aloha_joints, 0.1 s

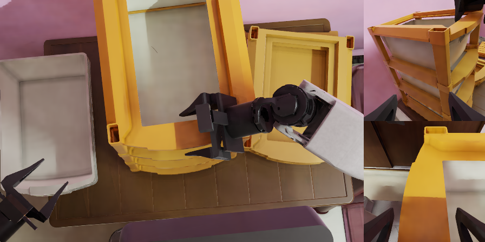R joints -12 -50 40 130 -23 -34 46, 335 3 483, -4 83 -55, 100 4 -2, 71. L joints -42 1 31 -130 10 -5 71, 284 263 461, 67 -73 -14, -74 -65 -18, 59. Camera 163 32 1482, 19 -2 -98, -9 -100 0
[-0.729, 0.023, 0.543, -2.264, 0.172, -0.079, 1.235, 0.65, -0.217, -0.880, 0.701, 2.262, -0.397, -0.601, 0.811, 0.79]

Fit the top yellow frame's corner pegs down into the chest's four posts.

[-0.729, 0.023, 0.543, -2.264, 0.172, -0.079, 1.235, 0.66, -0.213, -0.928, 0.637, 2.297, -0.455, -0.613, 0.836, 0.85]
